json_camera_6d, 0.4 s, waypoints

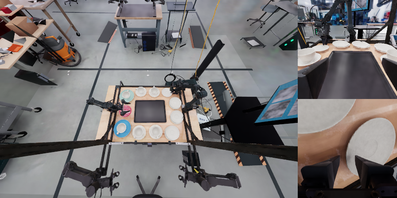R 326 -84 1165, -42 30 86, -88 -36 -31, 31. L -210 91 912, 100 -3 7, 6 92 -40, 80. Camera 1055, 0 -41 -91
{"right": {"position": [0.326, -0.084, 1.165], "rotation": [-0.216, 0.886, -0.411, -0.882, -0.358, -0.308], "gripper": 0.031}, "left": {"position": [-0.210, 0.091, 0.912], "rotation": [0.052, -0.400, -0.915, 0.059, 0.916, -0.397], "gripper": 0.080}}

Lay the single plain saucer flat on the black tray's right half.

{"right": {"position": [0.317, -0.083, 1.171], "rotation": [-0.216, 0.886, -0.411, -0.882, -0.358, -0.307], "gripper": 0.007}, "left": {"position": [-0.210, 0.090, 0.912], "rotation": [0.052, -0.400, -0.915, 0.061, 0.916, -0.397], "gripper": 0.080}}
